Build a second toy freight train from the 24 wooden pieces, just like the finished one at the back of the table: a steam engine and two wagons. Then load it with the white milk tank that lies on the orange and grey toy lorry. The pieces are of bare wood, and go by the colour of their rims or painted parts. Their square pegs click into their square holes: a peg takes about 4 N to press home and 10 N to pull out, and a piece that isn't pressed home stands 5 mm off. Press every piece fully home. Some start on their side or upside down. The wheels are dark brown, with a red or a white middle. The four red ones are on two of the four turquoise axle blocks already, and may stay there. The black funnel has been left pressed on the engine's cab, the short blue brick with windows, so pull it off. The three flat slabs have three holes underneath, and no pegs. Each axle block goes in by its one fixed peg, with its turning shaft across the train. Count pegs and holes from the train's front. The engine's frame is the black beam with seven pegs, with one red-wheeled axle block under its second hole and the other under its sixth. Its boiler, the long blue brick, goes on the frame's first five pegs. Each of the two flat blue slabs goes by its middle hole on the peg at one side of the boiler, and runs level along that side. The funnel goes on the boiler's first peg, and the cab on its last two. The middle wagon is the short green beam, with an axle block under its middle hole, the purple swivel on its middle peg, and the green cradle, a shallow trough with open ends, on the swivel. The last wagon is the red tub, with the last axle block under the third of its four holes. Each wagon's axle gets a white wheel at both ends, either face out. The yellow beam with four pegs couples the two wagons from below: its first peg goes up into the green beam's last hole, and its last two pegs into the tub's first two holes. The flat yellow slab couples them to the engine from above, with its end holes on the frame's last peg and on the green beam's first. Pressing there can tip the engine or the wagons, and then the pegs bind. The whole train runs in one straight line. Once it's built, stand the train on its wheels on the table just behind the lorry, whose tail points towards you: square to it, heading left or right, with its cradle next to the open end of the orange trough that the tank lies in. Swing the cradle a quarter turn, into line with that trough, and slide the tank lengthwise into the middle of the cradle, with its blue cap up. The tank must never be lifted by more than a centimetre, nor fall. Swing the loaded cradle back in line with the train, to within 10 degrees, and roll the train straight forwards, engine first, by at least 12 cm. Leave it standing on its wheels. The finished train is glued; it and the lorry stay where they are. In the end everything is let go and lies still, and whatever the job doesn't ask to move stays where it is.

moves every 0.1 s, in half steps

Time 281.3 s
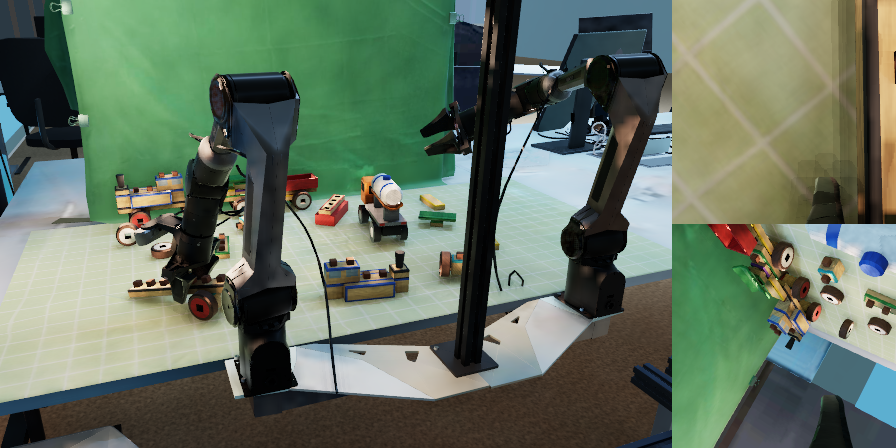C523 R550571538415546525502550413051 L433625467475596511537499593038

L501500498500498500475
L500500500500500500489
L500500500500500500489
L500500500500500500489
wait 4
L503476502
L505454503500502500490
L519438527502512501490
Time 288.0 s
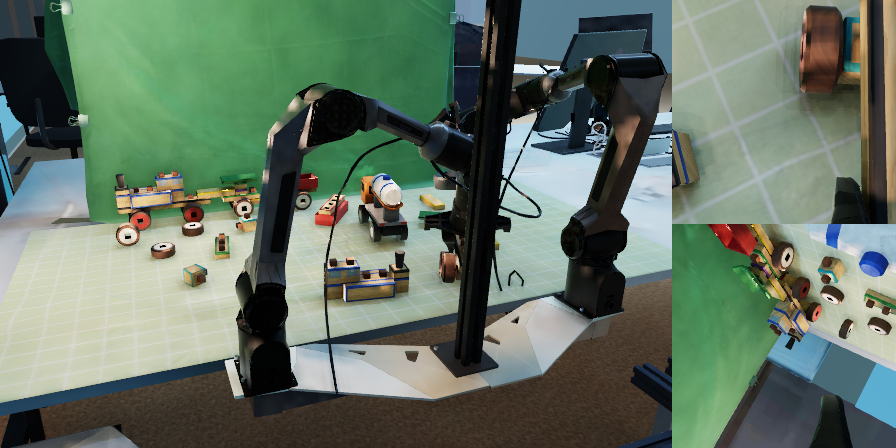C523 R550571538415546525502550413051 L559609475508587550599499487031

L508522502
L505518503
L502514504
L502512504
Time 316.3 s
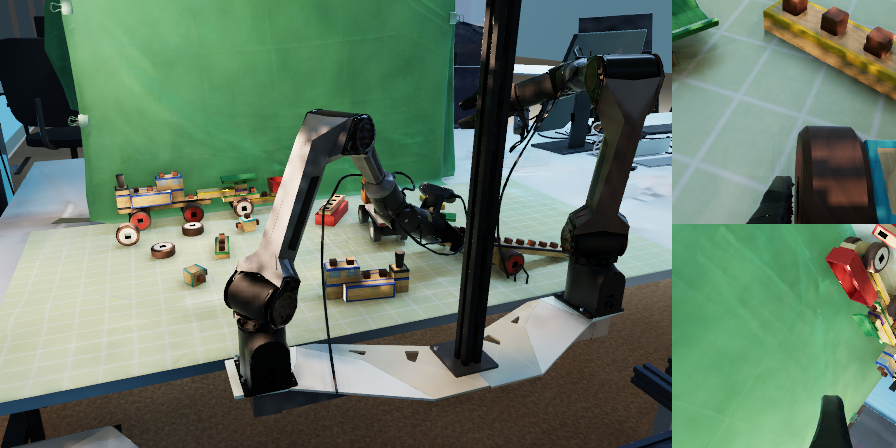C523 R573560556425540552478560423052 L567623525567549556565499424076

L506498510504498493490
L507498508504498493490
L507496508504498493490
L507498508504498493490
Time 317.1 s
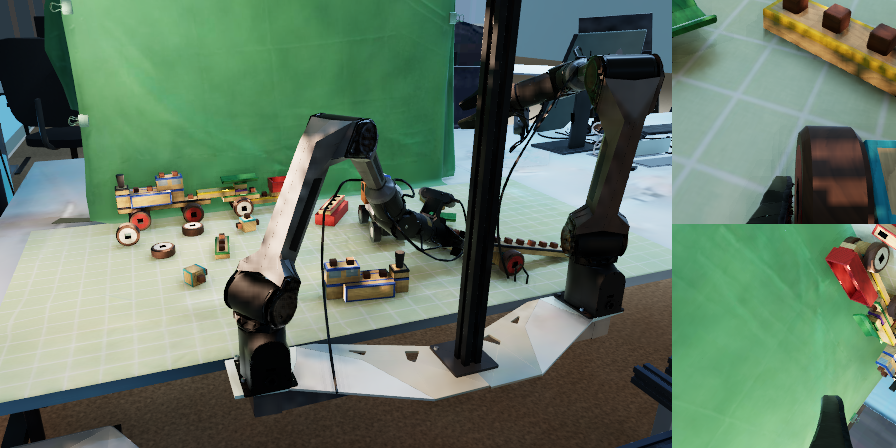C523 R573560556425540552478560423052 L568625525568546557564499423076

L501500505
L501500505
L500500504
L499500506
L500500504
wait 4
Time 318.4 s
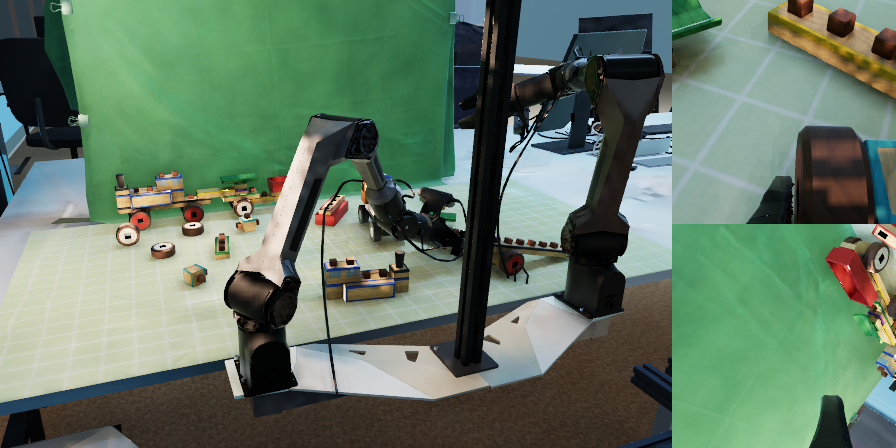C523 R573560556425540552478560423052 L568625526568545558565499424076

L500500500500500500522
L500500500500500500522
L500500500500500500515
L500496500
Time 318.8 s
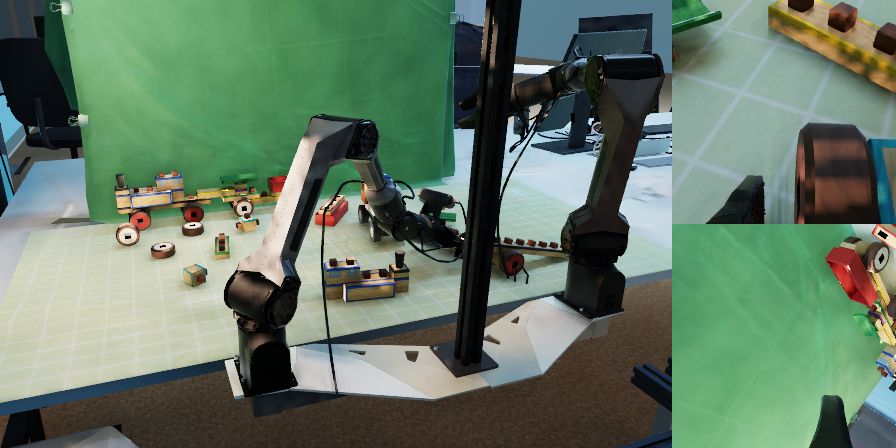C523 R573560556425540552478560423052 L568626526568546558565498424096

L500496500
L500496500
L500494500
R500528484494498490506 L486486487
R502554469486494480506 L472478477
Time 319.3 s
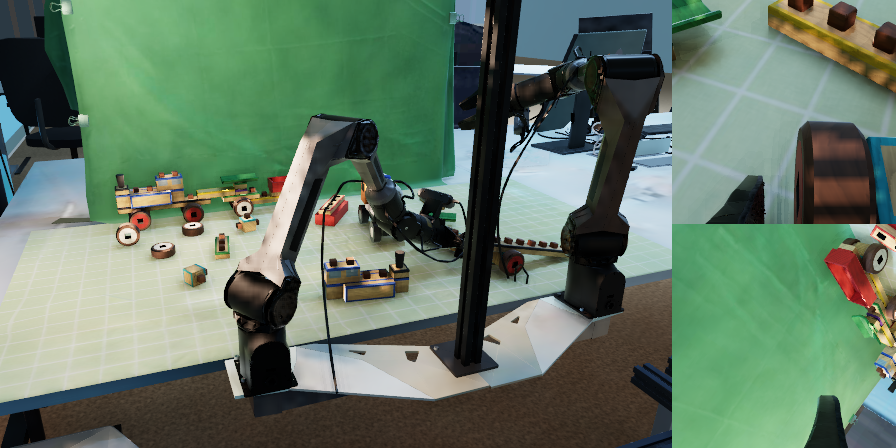C523 R573561555426542552480559422055 L567625525568546557565498424096

R502556469485494482500 L473478475
R504564461483494478500 L471476474
R507568453482492476500 L470476471
R509570449483492474500 L470476471
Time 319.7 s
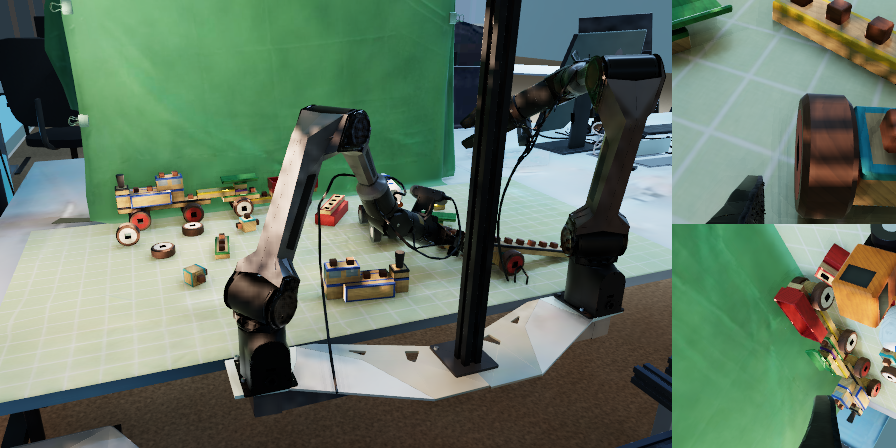C523 R574571551430555545489554417057 L562622521567546558566498425096

R515574446480492470500 L482482480
R520576442480490470500 L491488488
R520568447481492473500 L498492492
R524568442480492470500 L500494493
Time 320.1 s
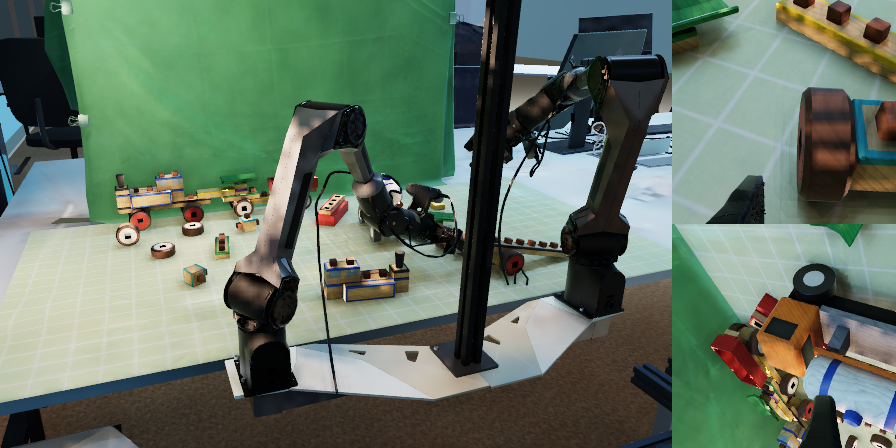C523 R577582543437569536500546411057 L561621520567546558566498425096

R528570440480492470500 L500494493
R529564443482492471500 L500494493
R534562441481492468500 L500494493
R539562442482490467500 L500494493
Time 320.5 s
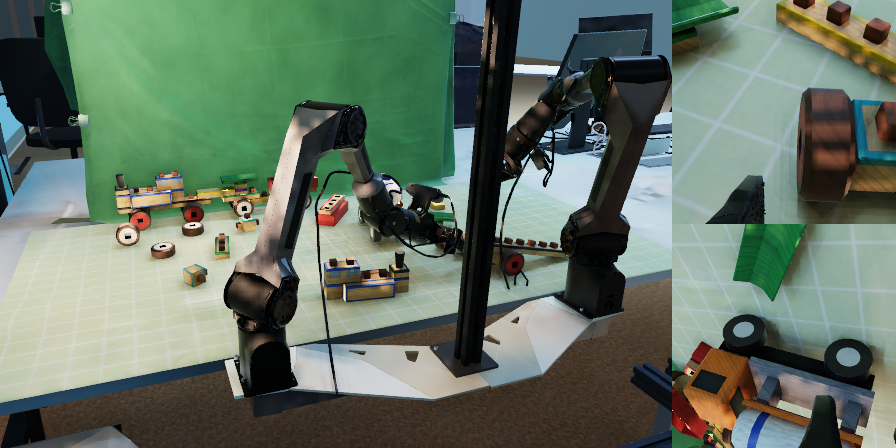C523 R582592535448581527510537408057 L561621520567546558566498425096

R537556445483492469500 L500496493
R542556444483492469500 L499496495
R549556440482492467500 L500498496
R545548447486492469500
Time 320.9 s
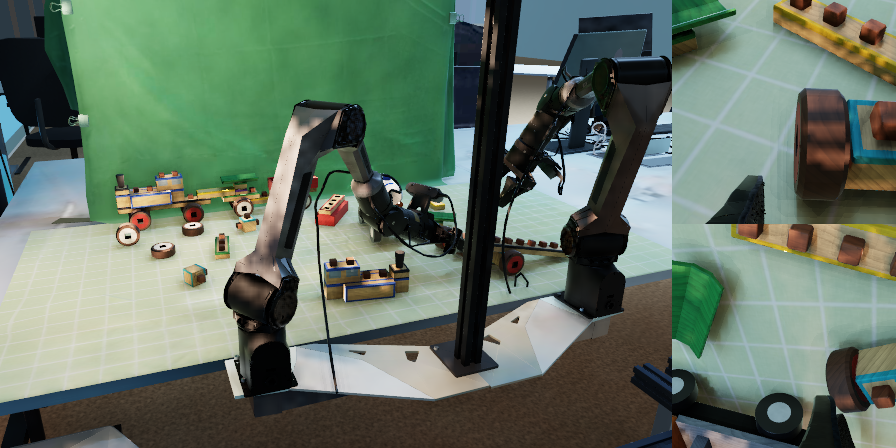C523 R588601528461590517519526405057 L561620520568545558566498425096

R550546446487492467500
R558546444486492464500
R550538450488494470500
R552534454489492468500
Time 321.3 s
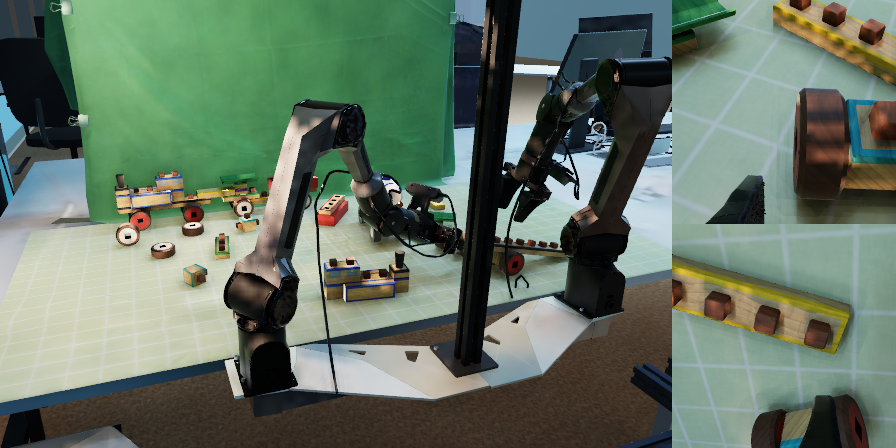C523 R596607521476597510527516405057 L560620520568545558566498425096

R550530458489492471500
R548528461491492472500
R543524465491494476500
R536518470493496480500
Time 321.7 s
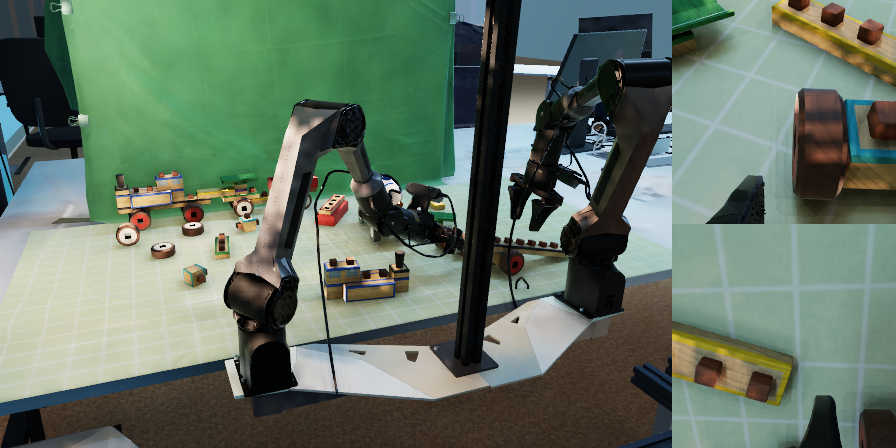C523 R602611516488599505532508406057 L560620520568545558566498424096

R531512474494496483500
R527510477496496484500
R524510479496496486500
R523510481496496486500
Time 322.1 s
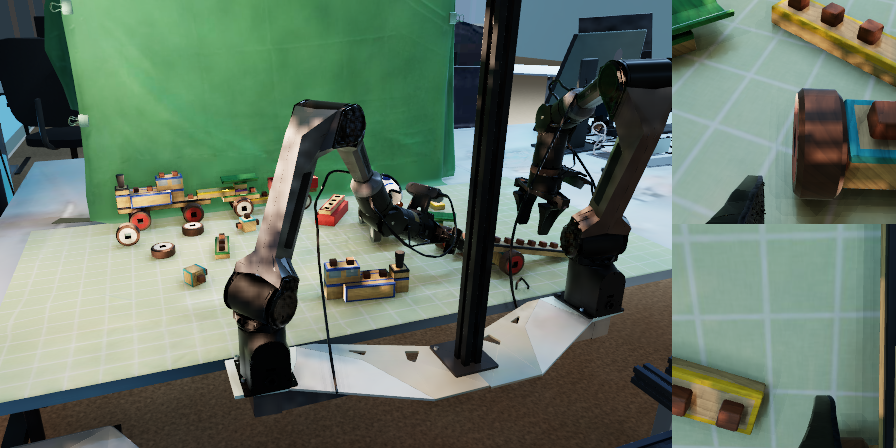C523 R606612514495600503534505406057 L561620520568545558565498424096

R521510480495496488500
R521508480497496489500
R516506484498498492500
R513504486498498492500
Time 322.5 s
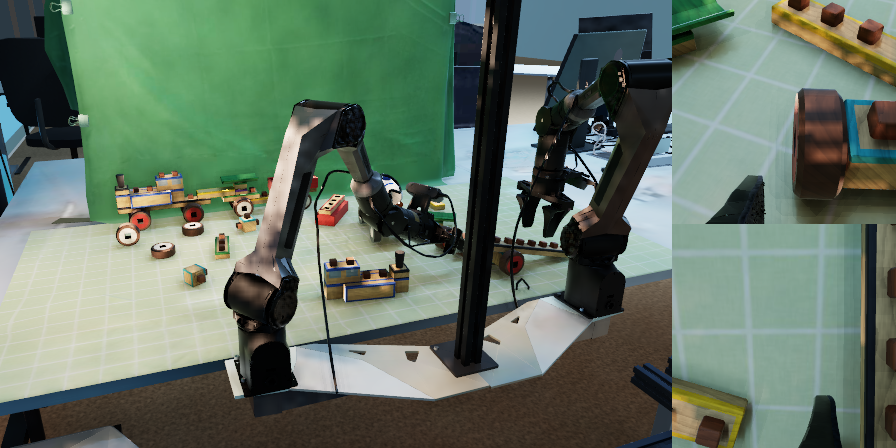C523 R608613512499600502535503406057 L561620520568545558565498424096

R509504489499500495500
R508504491
R506502490
R506502490
R506502490
R506502490
R506504490
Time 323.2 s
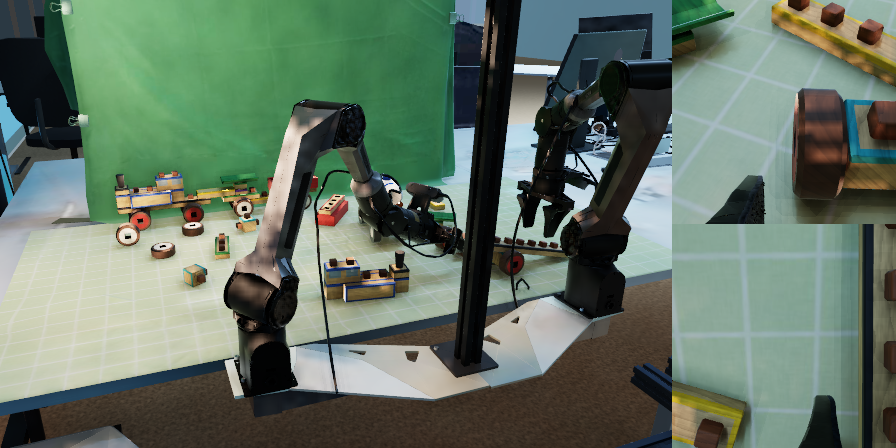C523 R608613512500600502535502406057 L561620520568545558565498424096

R506504490
R505502491
R504502493
R503502495
R503502495
R503502495
R505502496
R505502496
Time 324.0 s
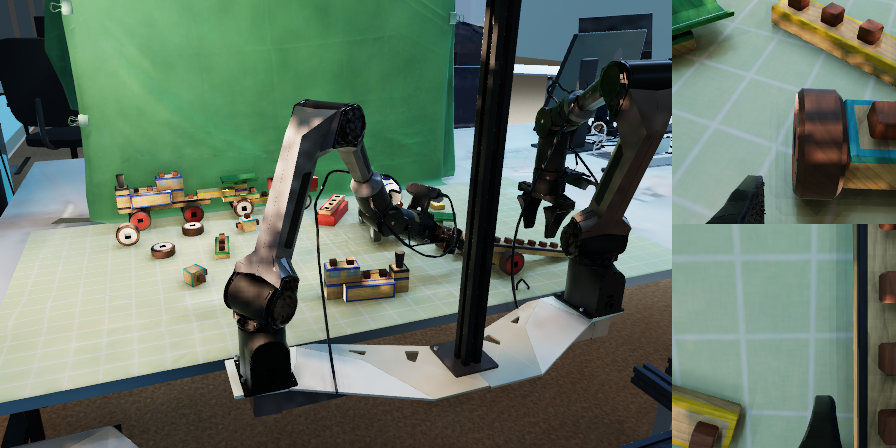C523 R608613512500600502535502406057 L561620520568545558565498424096

R503502495
R503502495
R503502495
R503500495
R503500495
R508518498
R513532501
R513540505
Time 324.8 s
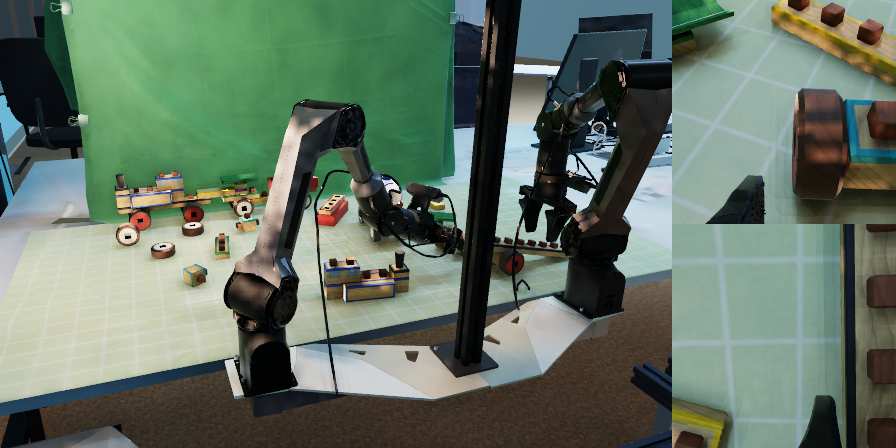C523 R609616511501600500535500406057 L561620520568545558565498424096

R511532509
R507528508
R506526506
R505526503
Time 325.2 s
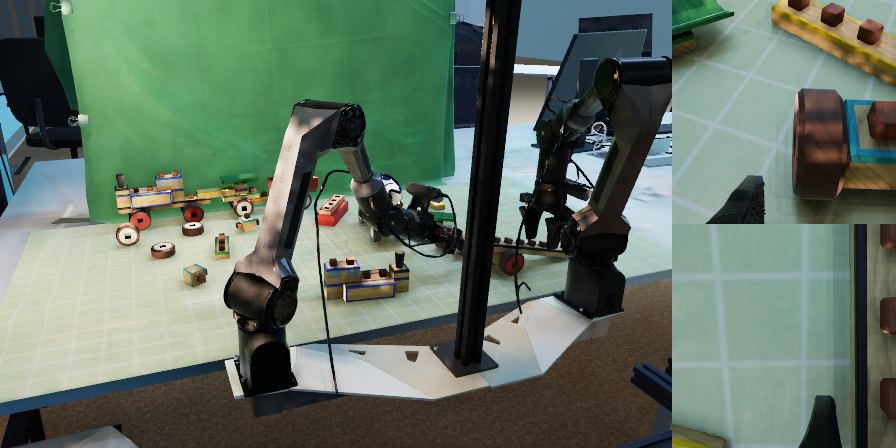C523 R610620511501600501535500406057 L561620520568545558565498424096

R505524503
R504520505
R504522505
R502522504
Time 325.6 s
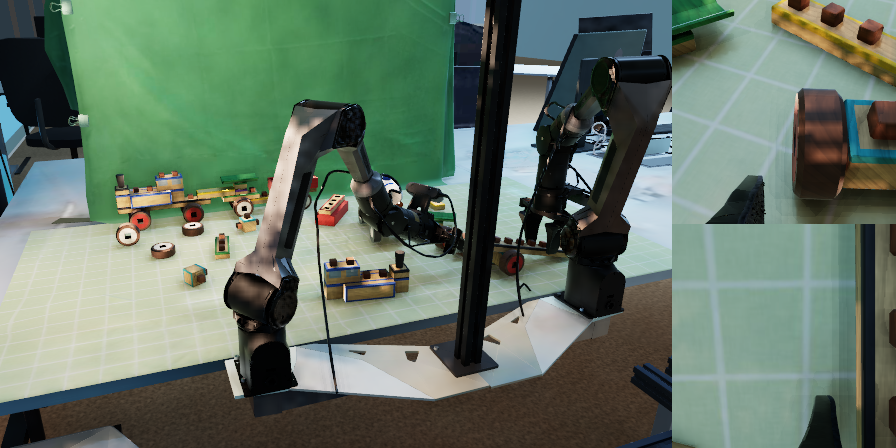C523 R610622511501600501535500406057 L561620520568545558565498424096

R503520502
R502514501
R502508501
R502506501
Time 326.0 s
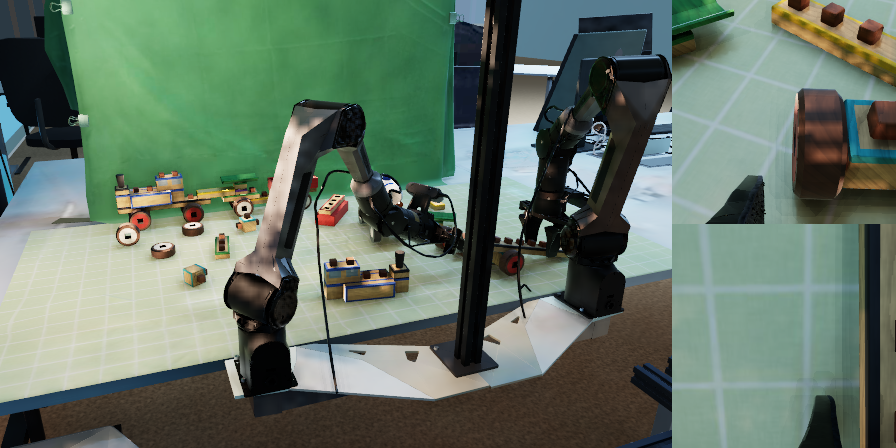C523 R610624511501600501535501406057 L561620520568545558565498424096

R502506501
R502506501
R502506501
R502506501
R502504501
R502504501
hold
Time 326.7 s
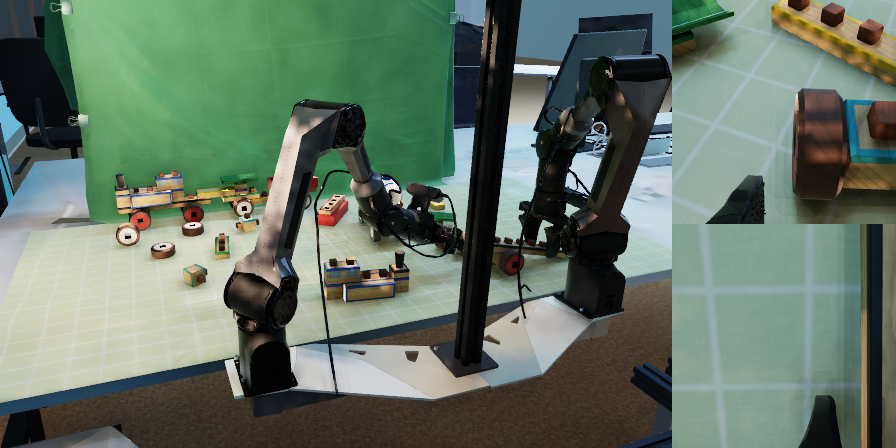C523 R610624512501600501535501406057 L561620520568545558565498424096

R502502501500500500462
R502502501500500500462
R502502501500500500476
R502502501500500500490
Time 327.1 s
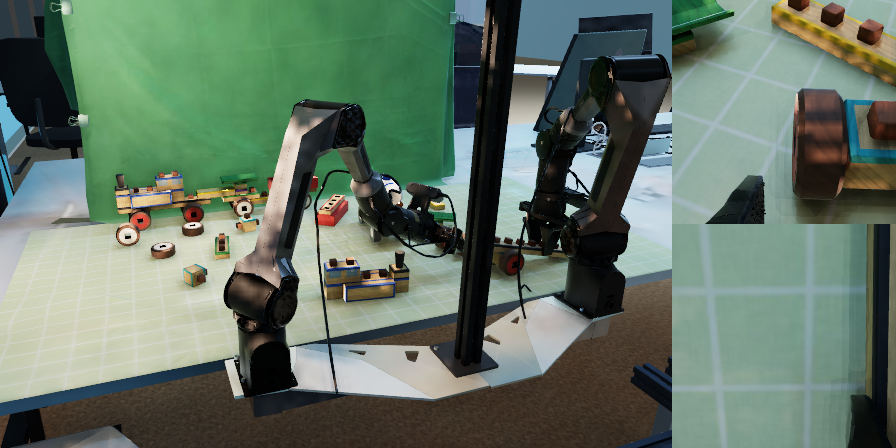C523 R611624512501600501535501406031 L561620520568545558565498424096

R502502501500500500490
R502502501500500500490
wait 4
R500488500 L493470496503498499500
R500474500 L484442491505498499500
R500470500 L484440491506498501500
R499462502 L479440488506496501500
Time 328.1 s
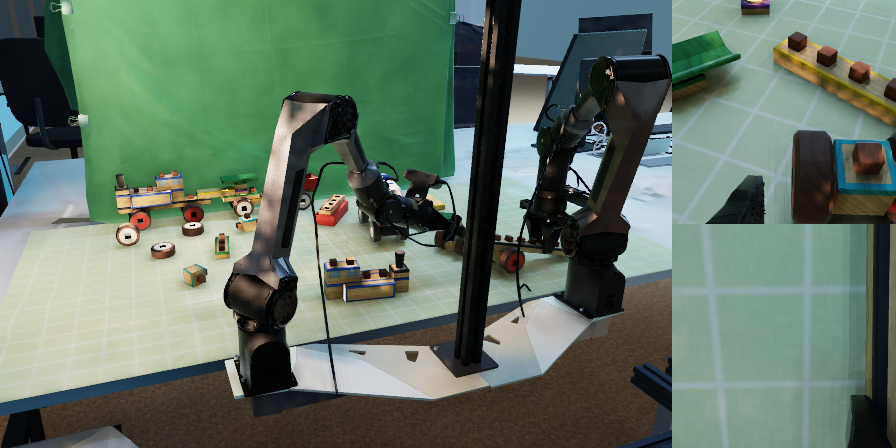C523 R611623512501600501535500406031 L559611519569541560566500425096

R499458502 L473442482505496503500
R499456502 L467436481503496502500
R499466502 L456434488503492502500
R500476500 L448436493503488502500
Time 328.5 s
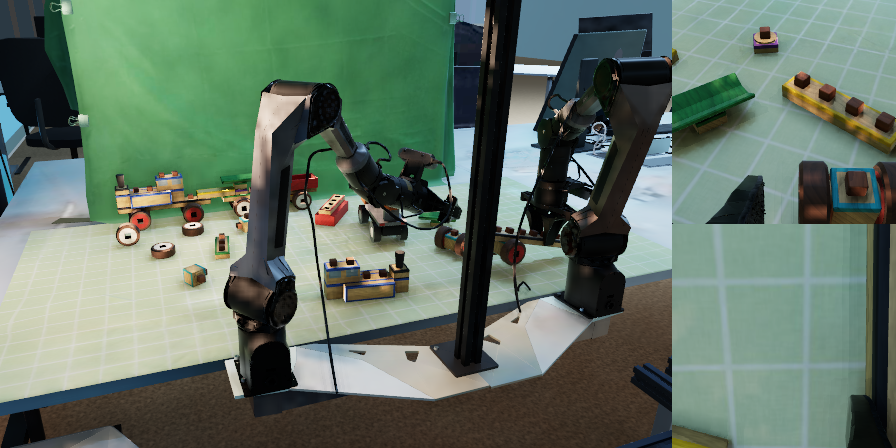C523 R611619512501600500535500406031 L555598516568537563567504426096

R499484502 L444442497503486502500
R484472504505494496490 L435458513502484501500
R469458505508490493490 L427470529500480500500
R459450506511488493490 L422480538499478502500
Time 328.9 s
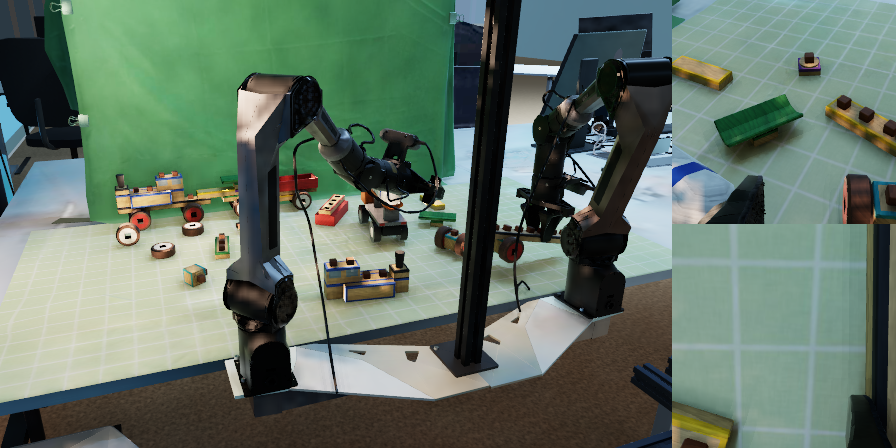C523 R608616512503600502539501408031 L544589519562534570573506432096

R450444503513486494490 L423488541498476503500
R443442502513486494490 L421494544496476502500
R439440501513486494490 L422498547496476502500
R433448503511486493490 L417496547497476501500
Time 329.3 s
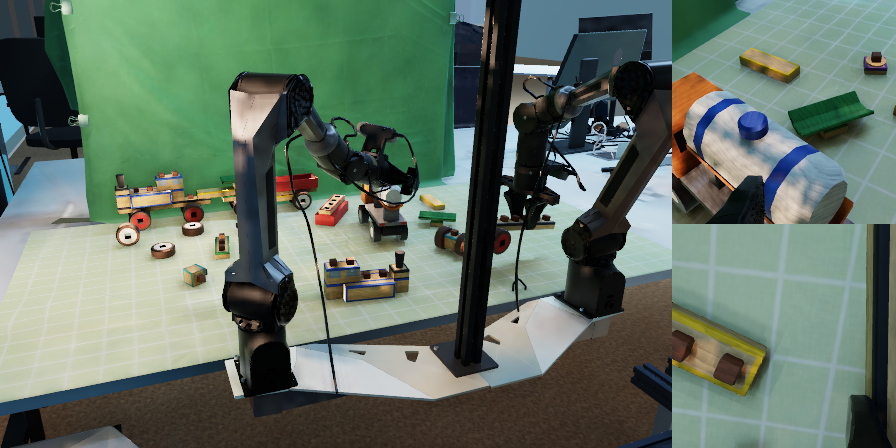C523 R599609513506599508548505413031 L532587526553535578581507442096

R429458503511486493490 L418492545499476502500
R426466503509488492490 L419488543500476500500
R424482504506488490490 L419486540500478500500
R422494503503490488490 L416484541500476500500
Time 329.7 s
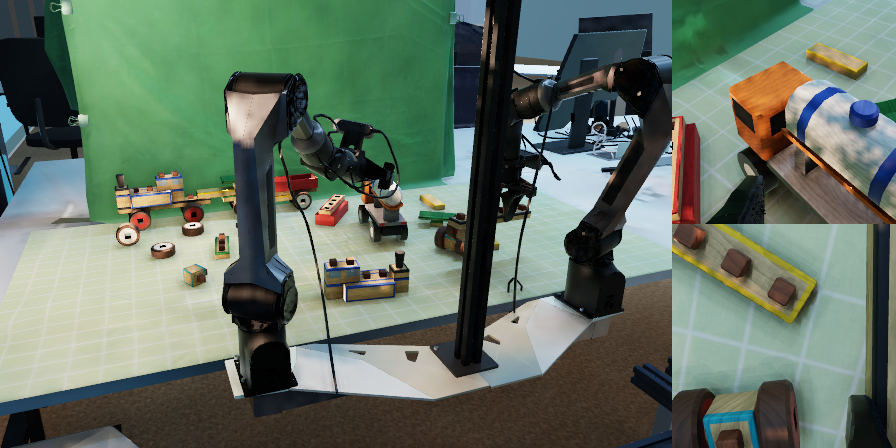C523 R586606513510599513556505418031 L518586532543534584587508452096

R420502502503490488490 L414482540500476500500
R423506497503490488490 L414484536500476500500
R427508494504490489490 L412484532500476500500
R429510491504490489490 L414484529501476498500
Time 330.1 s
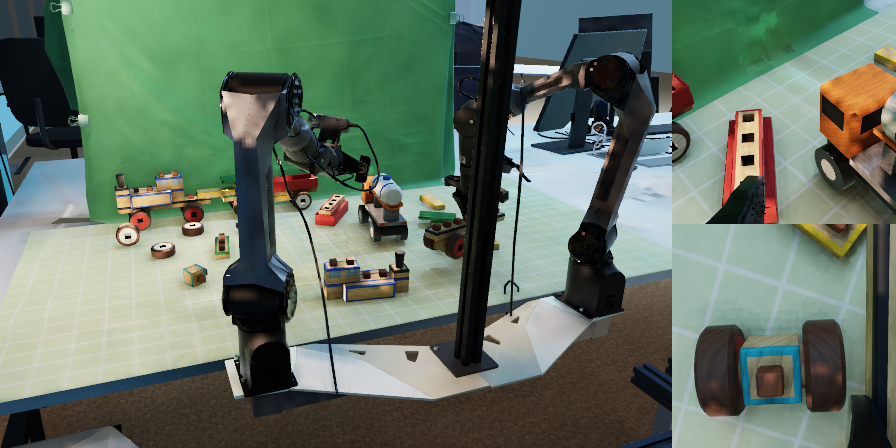C523 R573609513515598514563501422031 L504584537531534589593509464096

R446508494504494493490 L413490530500478500500
R462504498505498496490 L412498532500478500500
R474502501 L414502533498478499500
R483498506 L436530539494484499500
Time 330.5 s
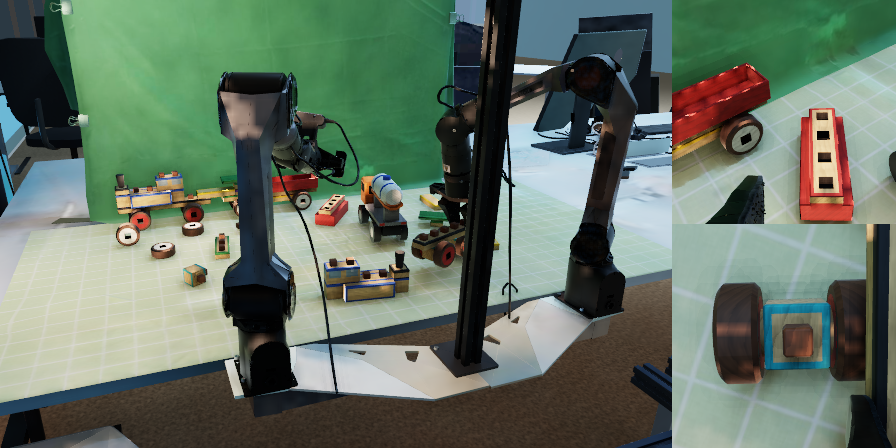C523 R568612512519597515564499423031 L490583541521533592596509475096

R485496510 L458556545492490498500
R487496511 L473570547490492497500
R488492509 L490576545491498495500
R490490506 L499570541493500496500
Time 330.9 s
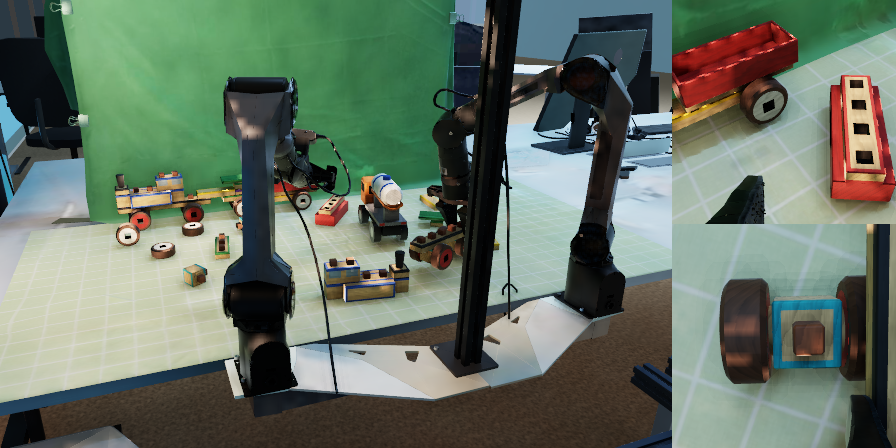C523 R567613513519597515565499424031 L486595547518539590597507478096

R490488506 L505562535496502495500
R493488505 L506550529496502495500
R493488505 L506540525
R493488505 L506534522498500496500
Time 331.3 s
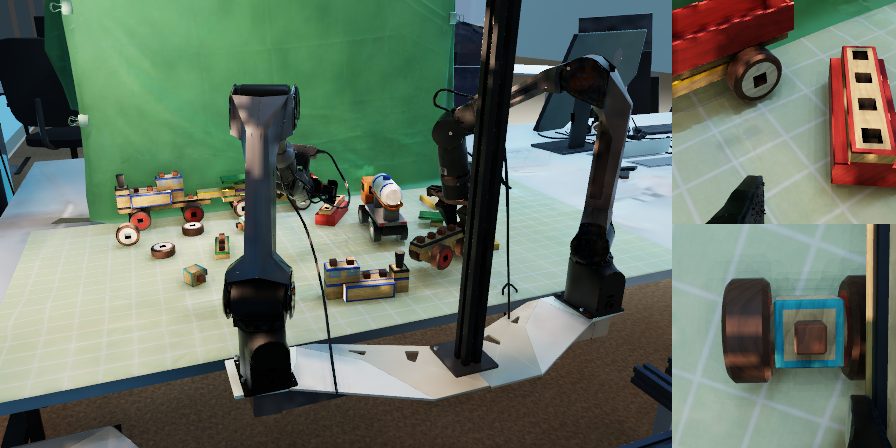C523 R567613513519597515565499424031 L487604550520541589597505476096

R493488505 L505528519
R493488505 L503524515
R493488505 L503518515499500497500
R494490503 L501516514
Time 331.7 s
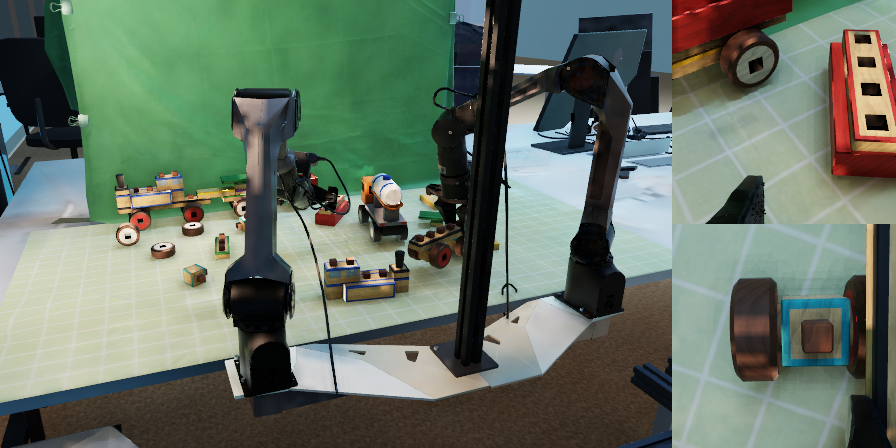C523 R566613514519597516565500424031 L487608552520542588597504476096

R496492500 L501516514
R498494499 L504518514
R501496498 L505514512499500497500
R501496498 L501508510
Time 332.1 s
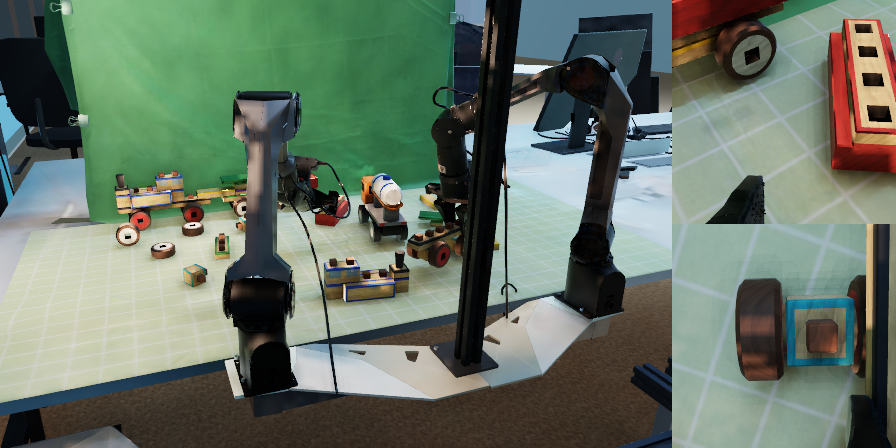C523 R566612514518597516564501423031 L488611552521543588597504475096

R501496498 L499502509
R501496498 L499502509
R501494498 L501502510
R501496498 L502502508
R501496498 L502500508
R501496498 L502500508
R501496498 L500500507
R501496498 L500500507
L500500507
L500502507
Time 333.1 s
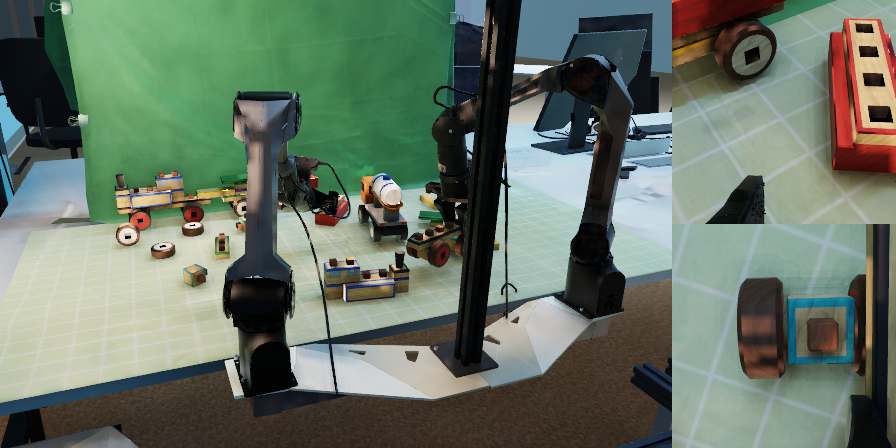C523 R566612514518597517564501423031 L488611553521543588597503475096

L502500508
L501500505
L501502505
L501502505
L501502505
L500500504
L500500504
L500500504
L501500505
L501500505
L501500505
L500502504
L500502504
R492502507 L500502504
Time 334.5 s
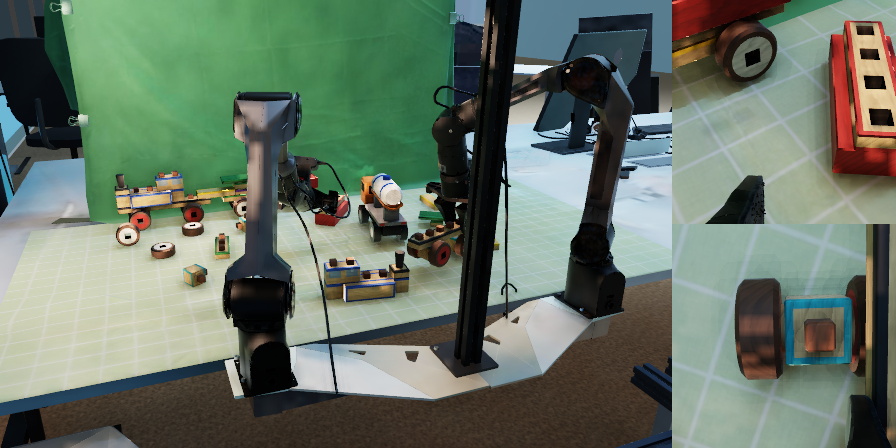C523 R566612514518597517564501423031 L488611553521542588597503475096

R485502514 L501502503
R479504520 L502502504
R480508523
R483510520
